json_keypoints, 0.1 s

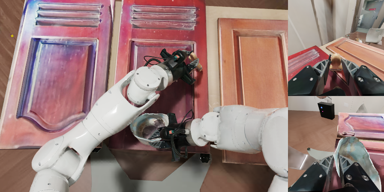R 294 7 126, -14 69 -71, 98 18 -1, 8. L 586 -96 168, 64 -63 -44, -69 -72 2, 27. Camera 176 27 1001, 29 3 -96, 11 -99 0
{"right": {"points": [310.5, -75.9, 210.4, 280.1, 4.8, 125.7, 308.0, 10.0, 125.4]}, "left": {"points": [509.0, -20.0, 220.6, 569.6, -112.5, 168.3, 602.2, -78.5, 167.3]}}

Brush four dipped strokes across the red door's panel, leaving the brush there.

{"right": {"points": [310.6, -75.8, 210.4, 282.2, 5.2, 125.8, 306.2, 9.7, 125.5]}, "left": {"points": [503.5, -4.7, 250.1, 573.8, -86.1, 195.8, 587.5, -71.5, 195.4]}}
